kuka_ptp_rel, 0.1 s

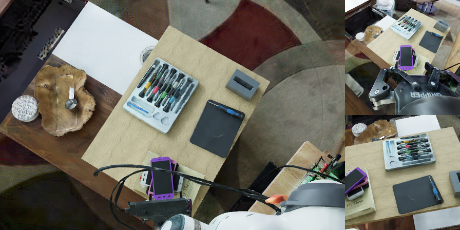R joints 22 8 16 -151 -75 136 -34, 380 167 391, 46 -45 -77, -68 -73 2, 88. Camera 331 192 1643, 16 -17 -97, -74 -68 0

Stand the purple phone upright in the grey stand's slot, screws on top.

PTP_REL {A1 -0.02, A2 0.11, A3 0.04, A4 0.07, A5 0.11, A6 -0.08, A7 -0.04}
